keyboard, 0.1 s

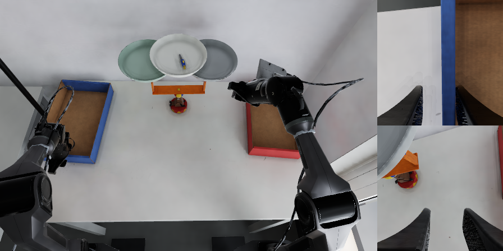R 180 602 439, -26 84 48, 93 35 -11, 34. L -416 814 304, -25 97 -1, 7 3 100, 34. Camera 850, 3 87 48, 100 -3 0

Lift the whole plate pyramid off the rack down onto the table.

R> d8 r11 w7 i2 e1 j1
